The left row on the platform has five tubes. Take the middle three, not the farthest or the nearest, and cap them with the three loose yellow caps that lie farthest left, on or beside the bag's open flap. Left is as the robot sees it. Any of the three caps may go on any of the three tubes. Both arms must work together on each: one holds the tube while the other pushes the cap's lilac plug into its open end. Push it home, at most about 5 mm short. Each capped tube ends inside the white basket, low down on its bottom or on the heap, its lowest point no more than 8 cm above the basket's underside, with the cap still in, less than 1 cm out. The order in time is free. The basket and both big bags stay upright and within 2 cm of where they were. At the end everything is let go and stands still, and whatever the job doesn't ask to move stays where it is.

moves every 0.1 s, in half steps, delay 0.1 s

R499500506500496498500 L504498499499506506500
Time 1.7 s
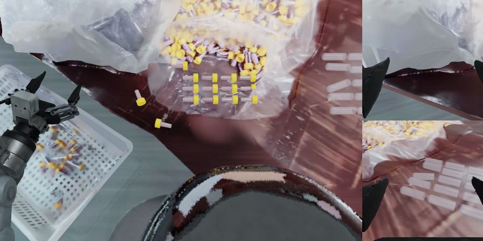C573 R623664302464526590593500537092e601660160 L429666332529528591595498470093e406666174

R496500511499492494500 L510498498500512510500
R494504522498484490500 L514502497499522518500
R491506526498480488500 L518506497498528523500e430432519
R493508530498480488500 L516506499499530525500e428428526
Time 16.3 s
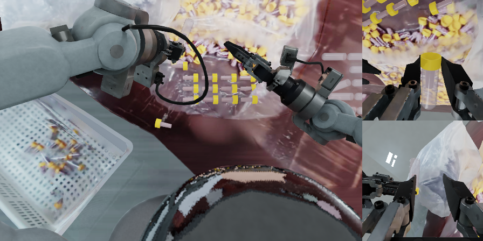C573 R526656347419484556524578558031e643615257 L500660343536582545414510550022e395573271

R536506507511488484500 L435508468492484502490
R536506507511488484500 L437510467490486502490
R536506509513488481500 L436514465490486500490
R534508510513490481500 L438514465492484500490
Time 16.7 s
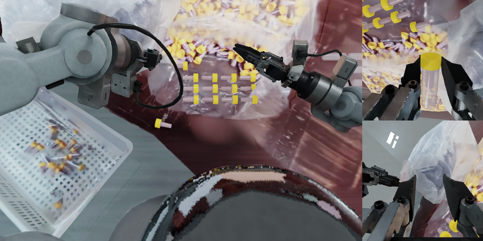C573 R532659346411491544526569567031e644613254 L485661337530585544408513538022e387576260

R534506510513490483500 L442518462490484500490e472512450
R536506507511488482500 L442520462490486500490e474514450
R536506509511490482500 L440522463492486502490
R536504509513490483500 L444526462492486500490
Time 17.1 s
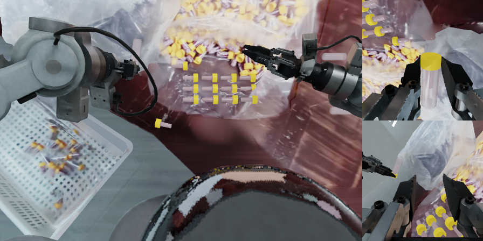C573 R538661346406500535528560575031e644611253 L472664331525587542405515526022e381580250

R534508506513488481500 L445528460490486500490
R534506508511490482500 L446528462490484500490
R532502508511490482500 L450530463490484500490
R534504508511488482500 L450534461490486500490
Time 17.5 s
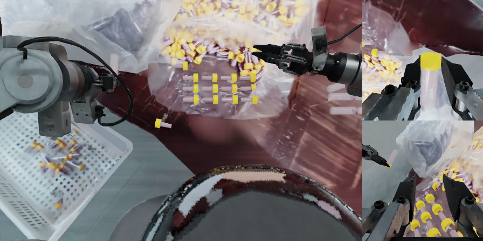C573 R544662346404510527528550582031e644609253 L460669324520590539402516513022e375589240

R532504508511488482500 L450534463492486500490
R534506508511490482500 L452538462492486500490
R534504506511490482500 L454542462490486500490e486564458
R532504506511490482500 L457542466490486500490e489568461
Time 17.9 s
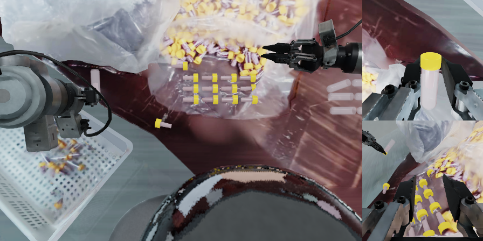C573 R550664346404522519526540588031e643607254 L449676318515592536401516501022e370602231

R532502506512490479500 L457544467492486500490
R533502504510490480500 L459548465491484498490
R532500506511490482500 L461548465489484498490
R531504504510490480500 L463550468490486500490
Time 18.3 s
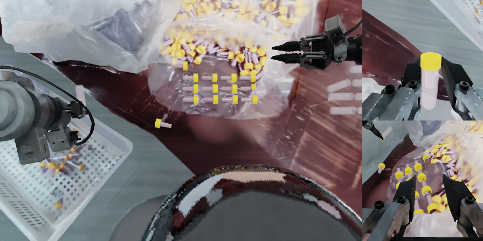C573 R556666346407534513524530592031e643604255 L439685312511594532402516489022e369619223

R533502504510490480500 L462554471490486500490
R531500504511490482500 L462554471490484500490
R531502504508490480500 L462556473490484500490
R533502502508488480500 L463558475492484500490
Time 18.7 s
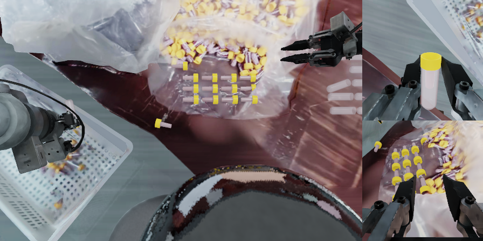C573 R562667346412547508520520596031e642601255 L431695306508596527404514477022e371630216

R531500502510490480500e498494500 L463560475490484500490e503494471
R531502502510490480500e500494498 L467562476489484498490e496470480
R529498501509490482500 L463562479490484502490
R529498501509490482500 L467562476490484500490
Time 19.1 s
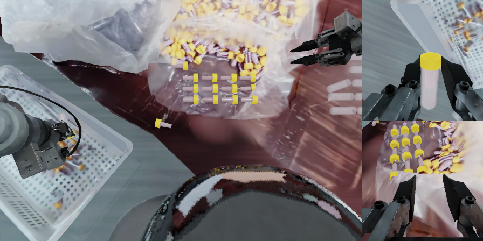C573 R567669345419558504515513598031e642600256 L425705303506597523407513467022e371631211

R531500500508490480500 L471564477490484500490
R532502498508490478500 L470566479490484500490e495474507
R530500498508490480500 L472566479490486500490e493466516
R528500497508488480496 L468566482490484502490
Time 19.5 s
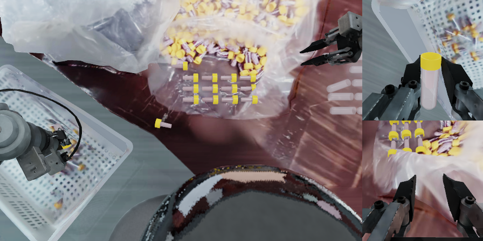C573 R575670344430571502508505600031e641597256 L418720299503599517412510454022e371628211

R528504497506488480500 L470570483490484500490
R526502497506488480500 L472568483490484500490
R528502495506490478500e492470500 L472568483488484502490
R527502493506488478500e491466498 L475570484488484502490
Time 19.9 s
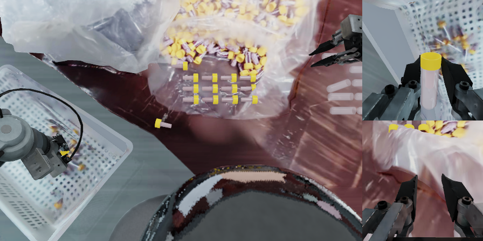C573 R580672344440580500501500600028e640594256 L413731297502599512417508444022e370623216

R528504495506488478500 L471570485490486502490
R527504493506490480500 L470572483488486502490
R527502493506488478500 L472572483488484502490
R527504493504488479500e489470498 L471570489490486502490
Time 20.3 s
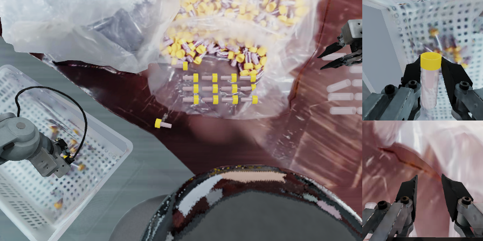C573 R587673342455589500492496600028e639588256 L409747295501600504425504434022e371607240

R525504491504488479500e487466498 L476572490494492501490
R529506490506488478500 L477572496496496503490
R527506491504488479500 L480570494
R525506491502490479500 L481570496
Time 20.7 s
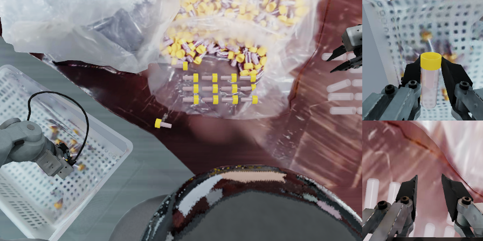C573 R593675341470595500483495598028e637583255 L405761294500600501429501430022e375609256

R525506491504488479500 L481572496
R525508491504488479500e484464499 L481570497
R522510490502488479500e478458502 L484570501
R526510489502488477500 L484572501
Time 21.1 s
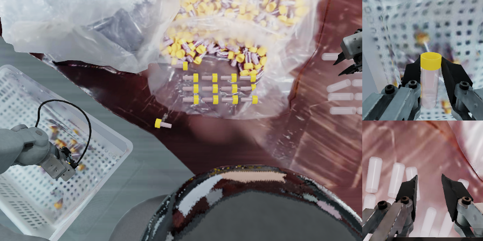C573 R599677339486599501474496596028e635579255 L402775294500600501429501429022e379616266

R524510489501490482500 L486566501
R513506491500494490500 L488542500
R511514494501496494500e488482502 L492534502e525520534
R513520495e490484502 L496534503e530522537
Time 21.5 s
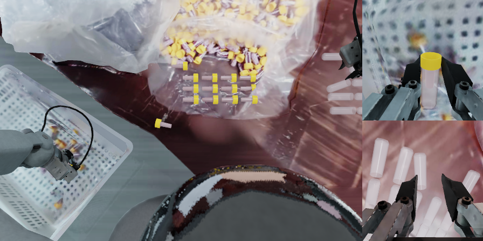C573 R603679337497600501468498595028e633575256 L400786294500600501429500429022e384624272

R515520491499498496500 L494534499
R511516494 L491528496
R507514497 L496522499
R507512497500500498500 L498518502e521512524
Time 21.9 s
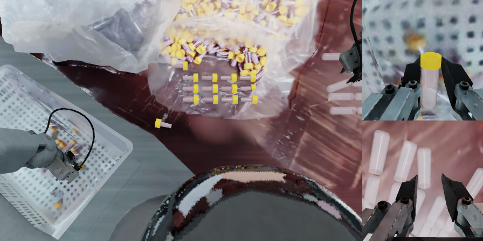C573 R605682337499600501467499594028e632573256 L399792295500600500429500429022e388628277

R507510497 L500516502e524508528
R506508497 L498512498
R506510497e494490501 L495512497
R504510497500498500500e493490503 L499514494
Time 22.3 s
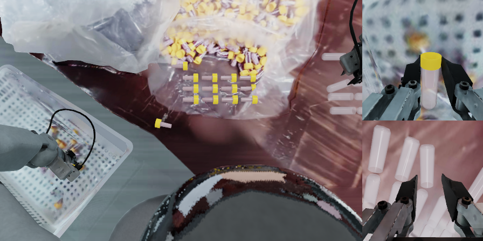C573 R607684336500600501467499594028e632574256 L399795296500600501429500429022e391630281

R504506497 L502512498e520508519
L502506500500500498515e521502523
L498502498500500500515
L496500499500500500513
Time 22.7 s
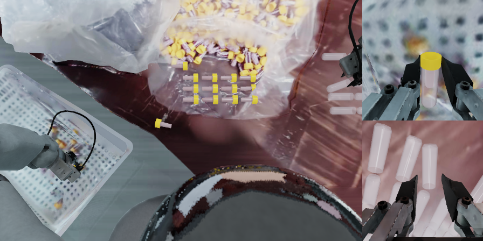C573 R607686335500600501466499594028e631573256 L398797295500600501429501429027e394632283

L502500500500500500506
hold
hold
hold
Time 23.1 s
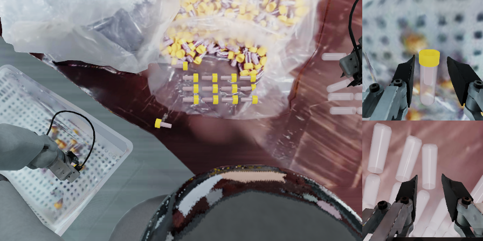C573 R607686336500600501466499594028e631573256 L398797295500600501429501429036e394632283

hold
L503478495
L503456493
L504422491
L507398484
L516390487509494496500
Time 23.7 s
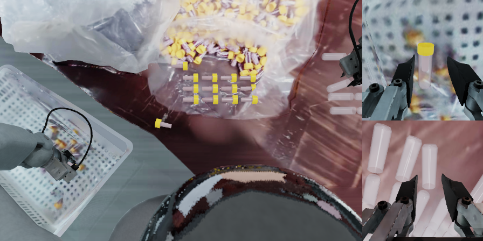C573 R607686336500600501466499594028e631573256 L398788294499600501429500429037e391623282

L520390486520488496500
L523390479521484494500
L532390484519482492500
L533392490515482493500
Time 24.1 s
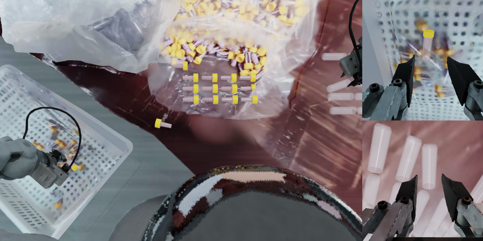C573 R607686336500600501466499594028e631573256 L399762293500599514436510424037e379601263

L533392492513482491500
L531390494509480492500
L531390494505482495500
L535392499499482496500
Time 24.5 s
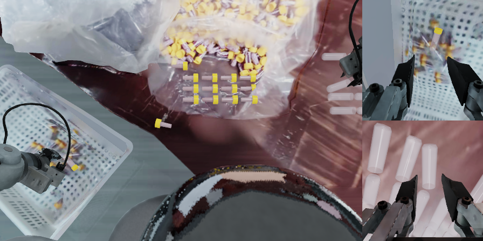C573 R607686336500600501466499594028e631573256 L404740292501598522448519417037e380582249

L538394497495482495500
L541394502491482496500
L543396502487480498500e547424458
L549398509484480499500e543438461
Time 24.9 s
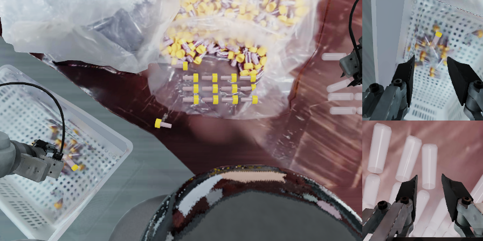C573 R607686336500600501466499594028e631573256 L411718292501599516463515409037e390562244

L553398512481482497500
L556400518484486499500
L557404522486488501500
L560410525494494501500
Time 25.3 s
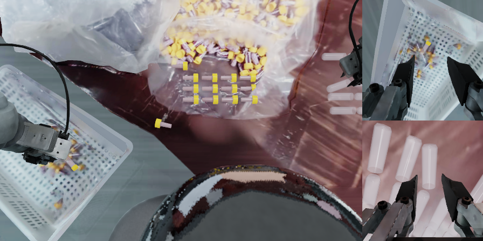C573 R607686336500600501466499594028e631573256 L422698292501600501476501403037e399551239

L564414528
L574420525
L582426525
L574444525e518488507
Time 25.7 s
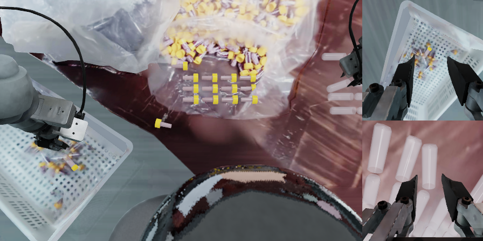C573 R607686336500600501466499594028e631573256 L434682296500600500479500402037e406545235

L564458524e513494514
L563466521
L538478515
L540486517
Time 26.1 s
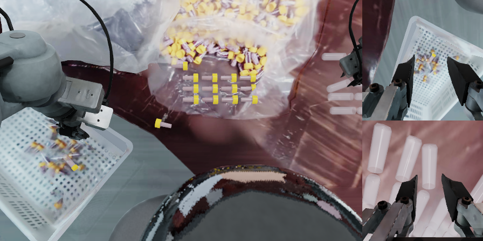C573 R607686336500600501466499594028e631573256 L449672300500600500478500403037e411542238

L556486518
L567482522
L542488516
L544498518e513502534
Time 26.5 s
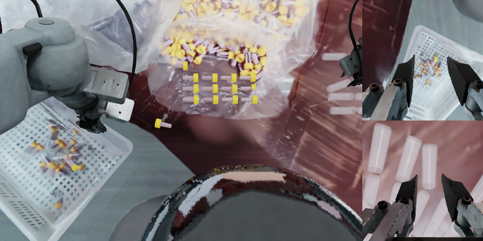C573 R607686336500600501466499594028e631573256 L460669303500600500478500403037e417540243

L559504521e524502550
L572506523
L544504516
L541516514
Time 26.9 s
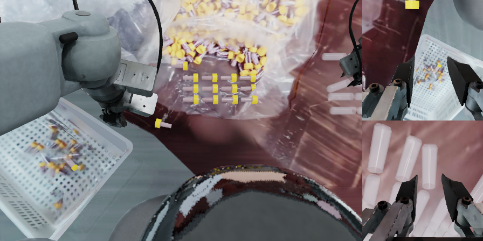C573 R607686336500600501466499594028e631573256 L470670306500600500478500403037e422539251

L552530517
L558534515
L537520511e537502536
L524524508e528504529
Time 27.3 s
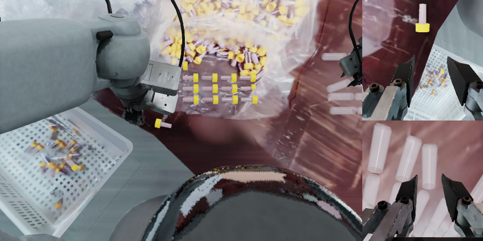C573 R607686336500600501466499594028e631573256 L480675309500600500478500403037e429540260

L518530509
L517530503
L515524503
L511520504
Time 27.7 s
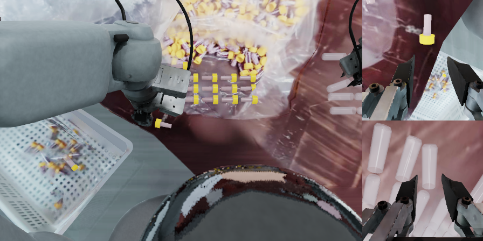C573 R607686336500600501466499594028e631573256 L483680310500600500478500403037e433542265

L509516504
L509512504
L509512504
L509514504
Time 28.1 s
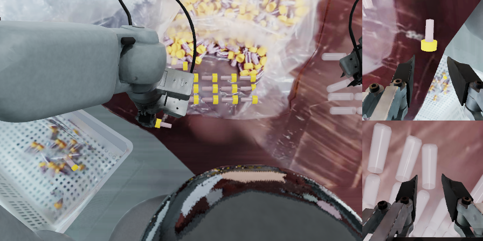C573 R607686336500600501466499594028e631573256 L485683310500600500478500403037e434543268

L509514502
L507508503
L504502501
L503500504
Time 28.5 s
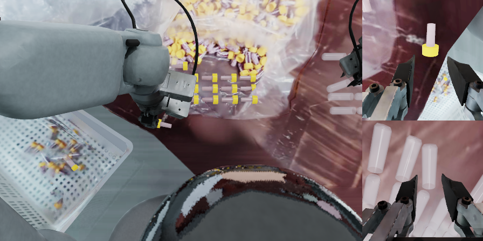C573 R607686336500600501466499594028e631573256 L486685310500600500478500403037e435544270

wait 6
R502506500 L500506498
R502512500 L500514498
R500522498 L497522494
R500526498 L497526493
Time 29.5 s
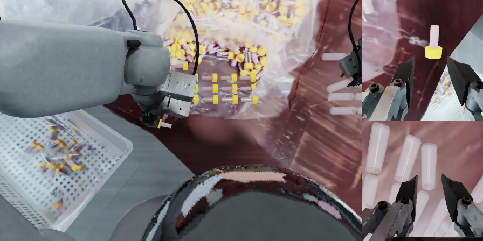C573 R607687336500600501466499594028e631573257 L486687311501600501478501403037e435545272

R502524498 L497524493
R502514498 L497514493
R502512498 L497510494
R500512500 L497512496
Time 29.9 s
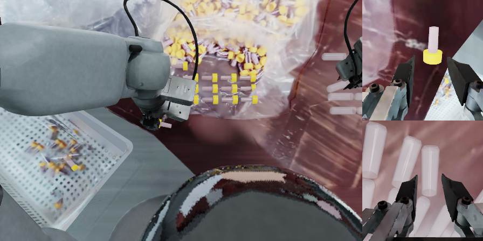C573 R607691336500600501466499594028e631574258 L486690310500600501477501403037e436546274

R500514498 L497514496
R500514500 L497514496
R500514500 L497514496
R502512500 L497512496
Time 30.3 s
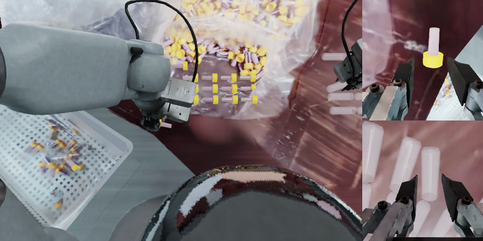C573 R607693336500600501466499594028e631575259 L486693310500600501477501403037e436547276

R502506500500498498472 L497506496498500502463
R500502500500498498472 L497504496498500502463
R500500500500500500481 L500502498500498500473e491506504
R500502500500500500481 L500500498500498500479e488506502
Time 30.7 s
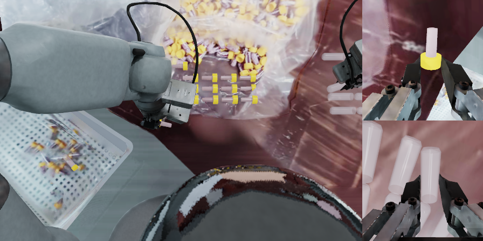C573 R608694336501600501465499594020e631575259 L486694310499600500477500403022e437548277

R500502500500500500481 L499502496500500500479
L499502496498502500479
hold
hold
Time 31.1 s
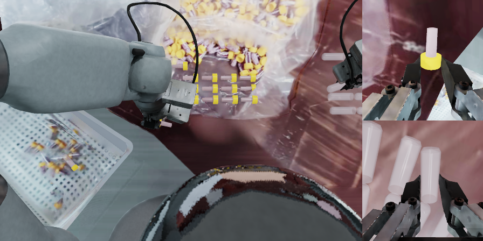C573 R608694336500600501465499594020e631575259 L486694310499600501477500403022e436549277

hold
hold
R494478499 L500482500
R488458500 L500462502
R464444505509494504490 L507450515508510498490
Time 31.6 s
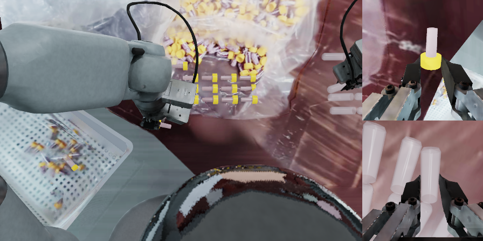C573 R607692335501600500465500594020e631575258 L486692309499600499477499403022e436548276

R444442505516486507490 L510450522514522499490
R435456500521480512490 L512456518516526499490
R433468501525476516490 L512460520516528499490
R432478497525476516490 L512464522514528499490
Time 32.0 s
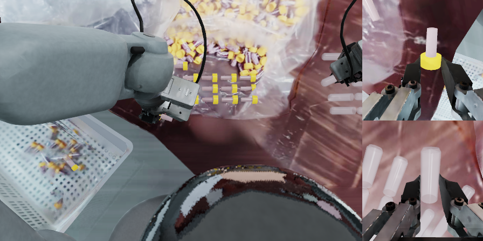C573 R597683336494599512456487589020e634574250 L487684312500600508463507407022e435543269

R430482495523476516490 L515466524515528501490e477498484
R430484495523474516490e534552455 L515468526516528501490e471502489
R430486497523476516490e535558459 L519470525514528499490
R426486498525476516490 L519472527514528499490
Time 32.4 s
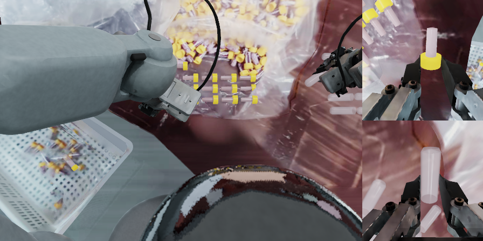C573 R584680336481594527444467576020e641582241 L490677317502598518445516418022e431542265

R428486497525476516490 L518470531516528499490
R428490495523476516490 L518472531516528499490e478504494
R430492495523476516490 L518474531515528501490e477508498
R432492495523476516490 L522478528514526499490
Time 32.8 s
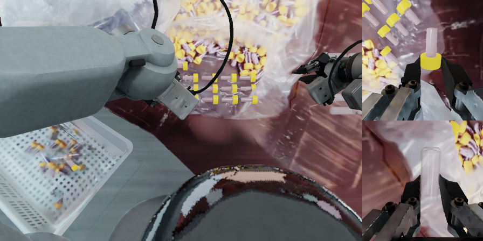C573 R570677336465585539437448557020e646593234 L493672323506596528429524433022e429542263

R432492495523476516490 L522478532514526499490
R432494495523476514490 L521476535516528499490
R431496493523476514490 L519476537516528501490
R432496495523476516490 L517478535515526501490
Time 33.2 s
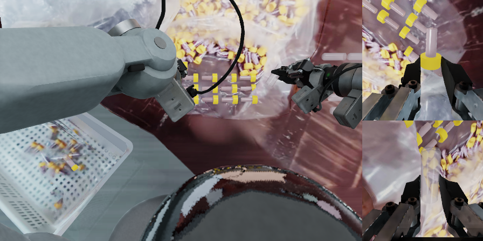C573 R556675336449573546435433535020e647600232 L498669328513593535417529452022e428542263

R434498494523476516490 L519478537516526499490e483510505
R434498496523476514490 L520480539516528499490e479512506
R434496494521476512490 L521482535514528499490
R436496496523476512490e492486542 L519482537514526499490
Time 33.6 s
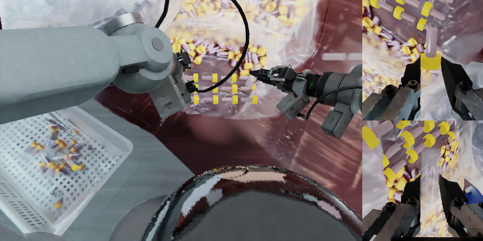C573 R541674335434558547439422510020e647600235 L501666334520589542409533474022e425544263

R439496501523478514490e489488549 L519482537514526499490
R439498501521478514490 L519484537516526501490
R439498501523478514490 L519484537516526501490
R440498503525478514490 L519486535514526499490
